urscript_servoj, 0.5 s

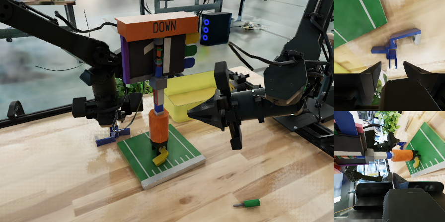R joints 29 94 46 8 62 125, -38 -68 166, 61 73 -31, -17 -26 -95, 0. L joints 20 123 87 -41 -16 129, 196 52 40, 32 -10 -94, 30 95 0, 49. Camera -391 168 452, 75 -37 -55, -45 -89 0
servoj([0.4979, 1.6390, 0.7948, 0.1379, 1.0864, 2.1891]) # right
rq_move(255) # right
servoj([0.3503, 2.1503, 1.5173, -0.7176, -0.2858, 2.2502]) # left
rq_move(99) # left

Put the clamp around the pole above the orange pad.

servoj([0.3544, 2.1527, 1.4977, -0.6830, -0.2763, 2.2594]) # left
rq_move(255) # left
